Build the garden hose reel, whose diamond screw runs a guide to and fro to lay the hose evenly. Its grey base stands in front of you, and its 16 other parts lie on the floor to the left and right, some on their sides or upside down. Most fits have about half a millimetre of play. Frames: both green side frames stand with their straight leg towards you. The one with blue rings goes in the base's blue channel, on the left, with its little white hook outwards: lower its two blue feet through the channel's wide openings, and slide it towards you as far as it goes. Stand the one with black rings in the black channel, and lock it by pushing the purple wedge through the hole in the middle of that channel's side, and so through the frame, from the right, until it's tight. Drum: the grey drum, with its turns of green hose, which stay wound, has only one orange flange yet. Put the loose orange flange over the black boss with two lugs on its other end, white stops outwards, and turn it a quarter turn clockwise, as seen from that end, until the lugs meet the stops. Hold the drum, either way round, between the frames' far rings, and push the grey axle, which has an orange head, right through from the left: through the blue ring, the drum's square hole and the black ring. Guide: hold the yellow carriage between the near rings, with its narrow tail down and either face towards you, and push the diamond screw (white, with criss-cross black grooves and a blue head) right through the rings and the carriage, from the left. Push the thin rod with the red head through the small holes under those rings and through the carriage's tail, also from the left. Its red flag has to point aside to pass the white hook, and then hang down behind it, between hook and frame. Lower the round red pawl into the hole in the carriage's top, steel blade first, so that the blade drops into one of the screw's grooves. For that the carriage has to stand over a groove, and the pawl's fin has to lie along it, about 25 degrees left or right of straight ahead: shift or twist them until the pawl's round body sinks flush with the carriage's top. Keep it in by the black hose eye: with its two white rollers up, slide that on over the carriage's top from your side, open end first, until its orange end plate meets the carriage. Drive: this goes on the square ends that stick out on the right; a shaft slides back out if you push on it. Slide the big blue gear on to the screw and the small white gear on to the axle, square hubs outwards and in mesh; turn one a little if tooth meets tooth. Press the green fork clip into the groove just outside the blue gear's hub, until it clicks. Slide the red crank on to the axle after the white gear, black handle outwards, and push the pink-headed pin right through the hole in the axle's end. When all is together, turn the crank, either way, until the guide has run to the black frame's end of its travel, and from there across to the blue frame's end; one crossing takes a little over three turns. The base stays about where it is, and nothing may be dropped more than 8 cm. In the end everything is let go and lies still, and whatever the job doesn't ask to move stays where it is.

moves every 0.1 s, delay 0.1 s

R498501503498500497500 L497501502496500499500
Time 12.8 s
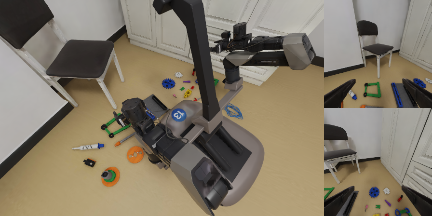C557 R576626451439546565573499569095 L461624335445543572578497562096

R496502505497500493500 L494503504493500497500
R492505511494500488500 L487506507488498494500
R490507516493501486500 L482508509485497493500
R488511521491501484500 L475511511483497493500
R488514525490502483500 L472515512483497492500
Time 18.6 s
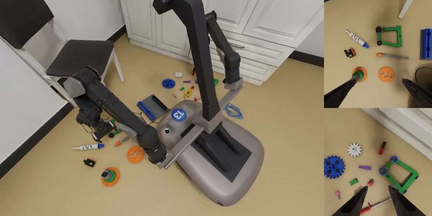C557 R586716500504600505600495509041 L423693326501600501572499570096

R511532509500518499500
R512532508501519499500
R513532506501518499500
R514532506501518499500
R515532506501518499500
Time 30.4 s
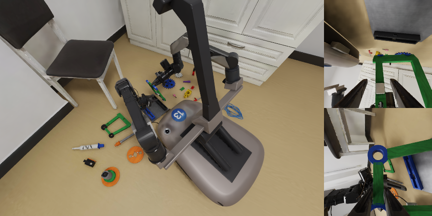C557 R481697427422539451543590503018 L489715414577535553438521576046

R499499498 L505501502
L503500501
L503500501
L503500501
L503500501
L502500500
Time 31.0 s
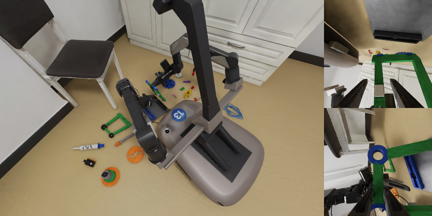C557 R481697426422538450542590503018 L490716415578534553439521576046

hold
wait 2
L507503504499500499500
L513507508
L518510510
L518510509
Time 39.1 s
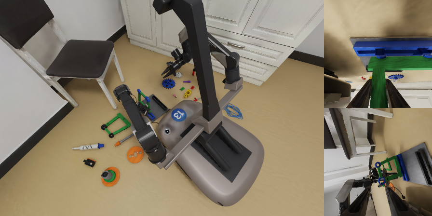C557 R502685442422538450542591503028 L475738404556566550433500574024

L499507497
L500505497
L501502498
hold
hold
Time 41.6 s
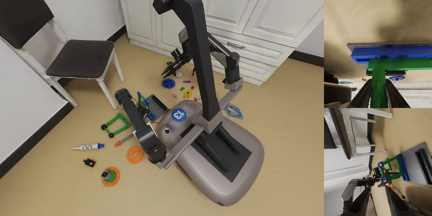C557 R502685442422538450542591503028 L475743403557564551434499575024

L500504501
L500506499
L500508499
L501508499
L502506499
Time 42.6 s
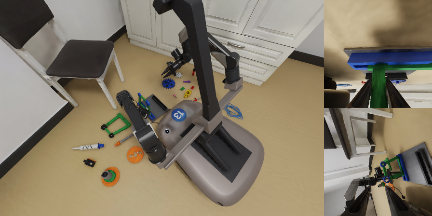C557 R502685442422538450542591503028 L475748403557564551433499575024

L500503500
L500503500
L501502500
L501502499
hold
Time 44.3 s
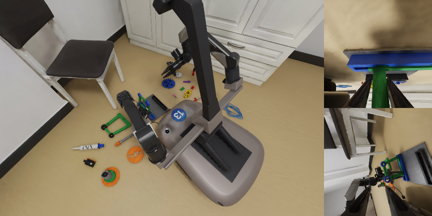C557 R502685442422538450542591503028 L475748402556565551434498575030

L506499494
L507500494
L507500493
L507500493
L507500493
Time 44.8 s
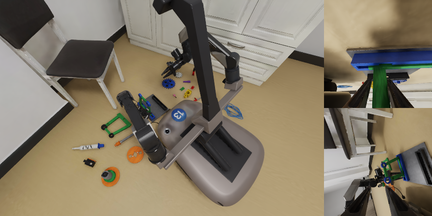C557 R502685442422538450542591503028 L477748401555565552433497575030

L508500493
L508500493
L507500493
L506500494
L505501495
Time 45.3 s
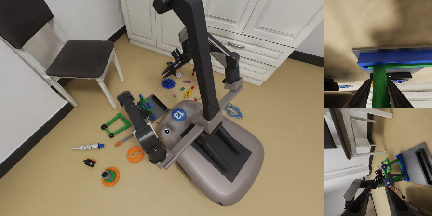C557 R502685442422538450542591503028 L479748399556565552433497575030

L505501495
L505501495
L505501495
L504501496
L504501497
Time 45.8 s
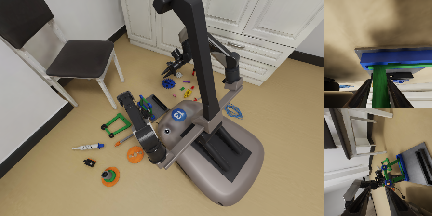C557 R502685442422538450542591503028 L480748398555565552433497575030

L503501497
L503501497
L503501497
L503500498
L502500498
L501500499
hold
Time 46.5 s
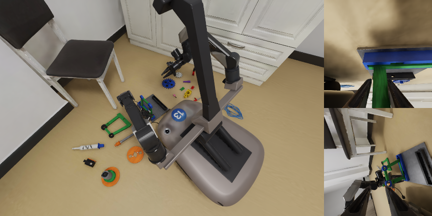C557 R502685442422538450542591503028 L481748397556565552434498575030

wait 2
L500500500
L501500499
L502500498
L502500497
L502500498
L502500498
L502501498
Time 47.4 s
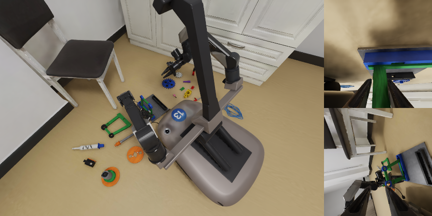C557 R502685442422538450542591503028 L481748397556565552433497575030

L501500498
L501500498
L501501498
L501501499
L501500499
L501500499500500499515
L501500499500500499515
L500500500500500500509
L497499503
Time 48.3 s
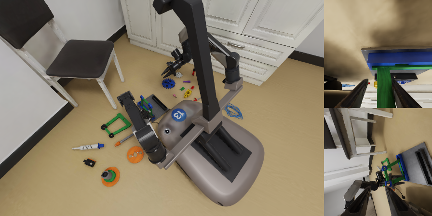C557 R502685442422538450542591503028 L482748395557565551434499575044

L497499504
L498499503
L498499502
L499499502
L499500502
L493494496
L487488491
L474487489499499503500
L464491486497499506500
L470494490498499505500
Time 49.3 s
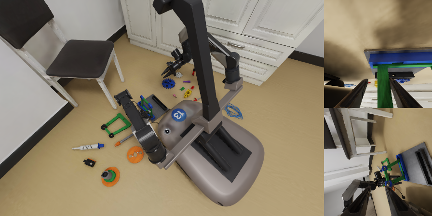C557 R502685442422538450542591503028 L475745391555567549434498575044

L469500494497499507500
L465506493495499510500
L464508493494499511500
L461507492494500511500
L461505491493501511500
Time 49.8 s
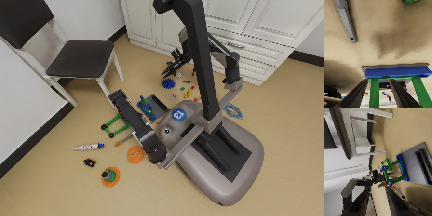C557 R502685442422538450542591503028 L461747387544579542435495576044

L462505490493500510500
L462503489494500510500
L462503486493501511500
L464502485492501510500
L464499485492501509500
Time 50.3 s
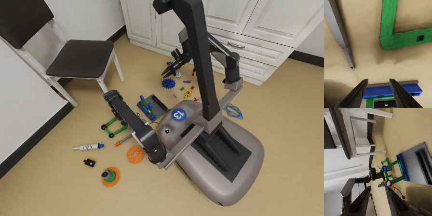C557 R502685442422538450542591503028 L445750380531590530438495579044

L463498484492502509500
L463498484492502509500
L468497486493501507500
L475497487495501505500
L480497489496501505500
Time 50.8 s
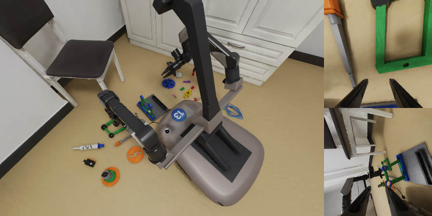C557 R502685442422538450542591503028 L431749373520596517442498582044

L483497491496500504500
L486497493497500503500
L487498494498501503500
L491499496
L493501496498500501500
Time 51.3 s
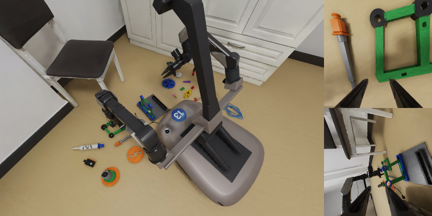C557 R502685442422538450542591503028 L426748370516598512444499583044

L493503496
L492505495498500502500
L494507493
L497505494
L497503496
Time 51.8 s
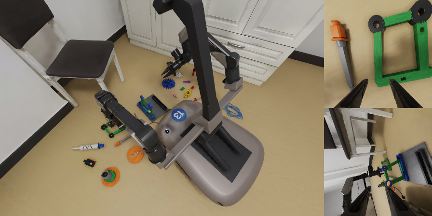C557 R502685442422538450542591503028 L424750369514598510444500583044

L497501497
L498501498
L498501498
L498501498
L498500498
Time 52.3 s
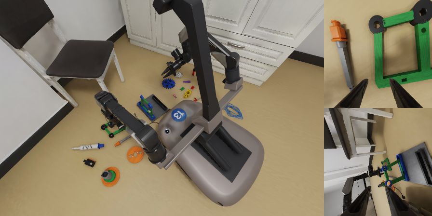C557 R502685442422538450542591503028 L423750369514598510444500583044

hold
hold
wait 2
L501509501
L502517502499500501500
L504524501
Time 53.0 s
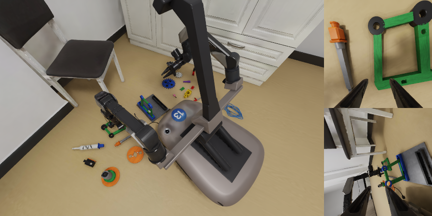C557 R502685442422538450542591503028 L422753369512599510444499583044

L506526500
L508522500
L507518500
L506513500
L504509502
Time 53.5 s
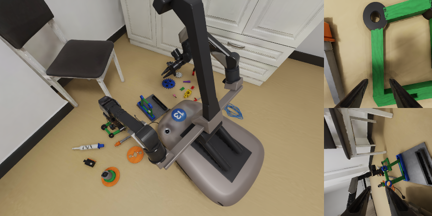C557 R502685442422538450542591503028 L423761369513599509444500583044

L504505502
L504503502
L503502502500500500460
L503501502500500501460
L502501503501500500470
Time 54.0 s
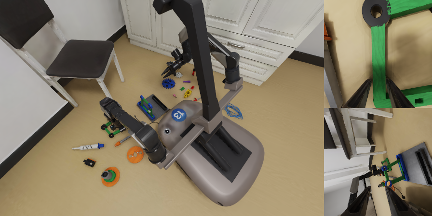C557 R502685442422538450542591503028 L423762369513599509444500583022

L502500504501500500479
L502500503501500500479
L502500501500500500479
hold
hold
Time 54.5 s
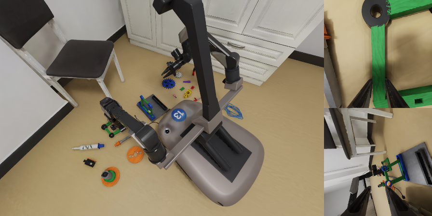C557 R502685442422538450542591503028 L424762369512599509444500583022

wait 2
L501498500
L501496499
L501484498
L498472499
L493475503
L490485506
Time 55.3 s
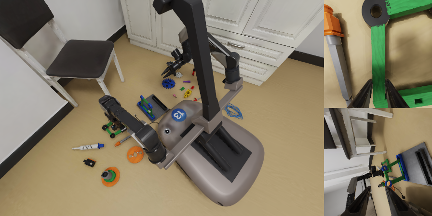C557 R502685442422538450542591503028 L425756368513599508444501583023

L493494503
L497498499
L497498498
L497498499
L498498500
hold
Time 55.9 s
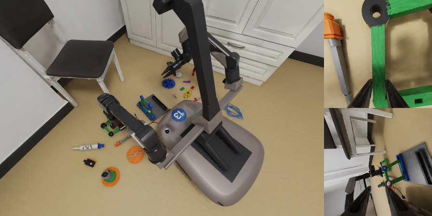C557 R502685442422538450542591503028 L424755369513599509444500583023

hold
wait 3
L499491500
L499481501500501500490
L498471511503507500490
L496466522507513501490
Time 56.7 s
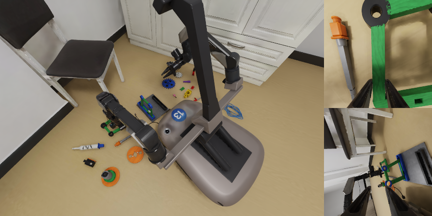C557 R502685442422538450542591503028 L426750369515599508447501585023

L496475519506509502490
L498474520505510502490
L501471521506514501490
L502475519505511500490
L500472520506511502490
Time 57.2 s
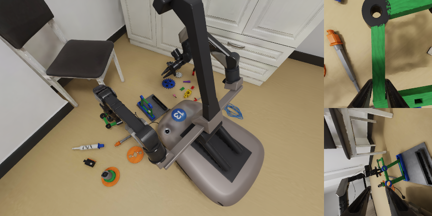C557 R502685442422538450542591503028 L424737377515598515466491594023

L502469520507514502490
L503474517505511501490
R497502496497499498500 L502471518506511501490
R495505492495498497500 L504468518507514502490
R494503493496498498500 L503474515506510501490
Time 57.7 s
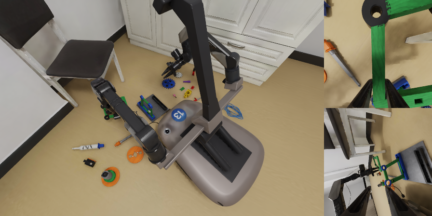C557 R502686442423539449545589501028 L425726383516597520485483597023

R494506491493498496500 L504471517506511502490
R494510486489497493500 L505468516507515502490
R494509488492497495500 L505473514506511501490
R494508486491496493500 L504471515507511502490
R493509484487496491500 L507465520509515503490
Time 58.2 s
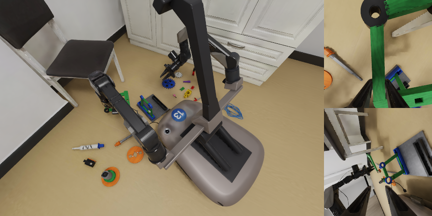C557 R500689438430539440555583490028 L428714385520596521504478597023

R493506487491497494500 L505469521509512503490
R494506486491496493518 L506465527512514504490
R494506484488496490518 L508460530515518505490
R494504488491497494510 L506465530513514504490
R495503486491496494500 L506461531514515504490
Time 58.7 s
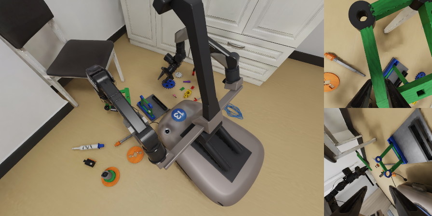C557 R497691433437537432564574481045 L431704386522595523520473594025

R495504484488496490500 L507457531516519505490
R494503487491497493500 L506463529515514504490
R495501486491497493500 L506461530516514505490
R496500483488496489500 L505458527516517507490
R496500487492497493500 L500466521512511506490
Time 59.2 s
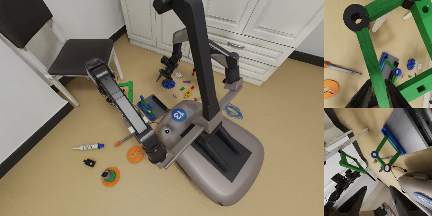C557 R495691427446533422577558472045 L434688395524591535546458578026

R495498487492496493500 L506468510508510504490
R496496484488496489500 L512468505508514504490
R496497487492497493500 L511476504506509502490
R497496486492497493500 L510472505507509503490
R497494485489496489500 L513469503509514504490
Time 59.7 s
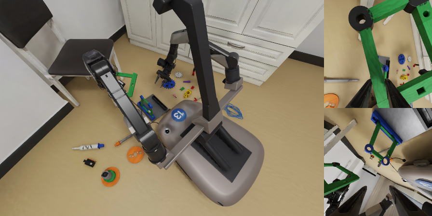C557 R494689422455528415585541468045 L438676396526588539562454564025

R496490482487495487500 L517462503511517505490
R496489482487495487500 L516460503511516505490
R497487482487495487500 L516464502511516505490
R497487482488495486500 L516468501511516506490
R497485482488495486500 L517478500511515506490
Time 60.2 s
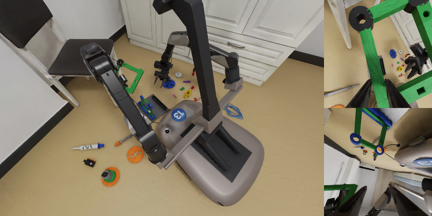C557 R493683417465519408593515468045 L445663396529584545579452538025

R498483482488495486500 L516484501511515505490
R499482483488495486500 L515497502511516505490
R499481484489495486500 L514507503511515505490
R499480485489495485500 L516517501510515505490
R499478484489495485500 L517522500510515505490
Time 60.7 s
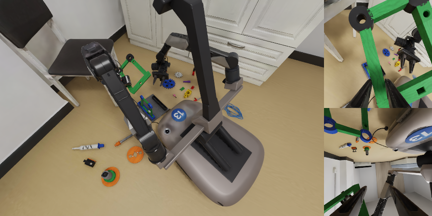C557 R493673411475508403595484474045 L451662396533579552590458507025

R500478485490495486500 L517524499509514505490
R501481486491496488500 L516522498508512504490
R500486489493497491500 L514516499506510502490
R500491488496497494500 L512513499505508502490
R500494488497498495500 L510511499505507502490
